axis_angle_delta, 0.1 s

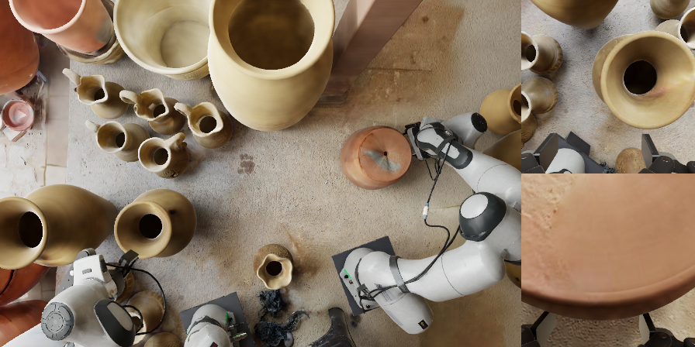R 370 -658 100, 1 32 -95, 100 3 2, 89. L 321 382 558, 4 -3 -100, 63 -78 5, 90. Camera 410 -59 1612, 4 0 -100, -35 -94 -1

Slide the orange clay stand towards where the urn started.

right position: -0.4 4.3 0.6; rotation: 0.96 0.25 -0.09 3.4; gripper: 9.0
left position: 0.0 0.0 0.0; gripper: 9.0
